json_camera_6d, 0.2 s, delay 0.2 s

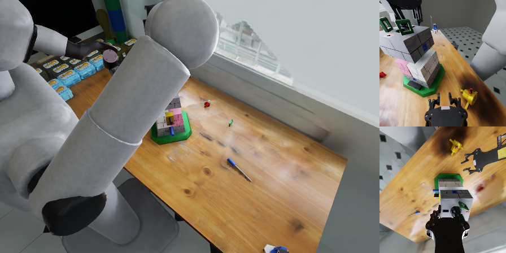R -85 -109 755, -1 62 78, -21 -77 60, 31. L -237 -70 919, 45 89 11, -81 46 -38, 29. Camera 735, 0 -62 -78
{"right": {"position": [-0.085, -0.109, 0.755], "rotation": [-0.977, 0.161, -0.140, -0.213, -0.768, 0.604], "gripper": 0.031}, "left": {"position": [-0.237, -0.070, 0.919], "rotation": [0.383, -0.079, -0.920, -0.807, 0.455, -0.375], "gripper": 0.029}}

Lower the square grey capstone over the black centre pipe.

{"right": {"position": [-0.085, -0.102, 0.758], "rotation": [-0.977, 0.160, -0.142, -0.213, -0.763, 0.610], "gripper": 0.000}, "left": {"position": [-0.237, -0.070, 0.919], "rotation": [0.383, -0.079, -0.920, -0.808, 0.455, -0.375], "gripper": 0.029}}
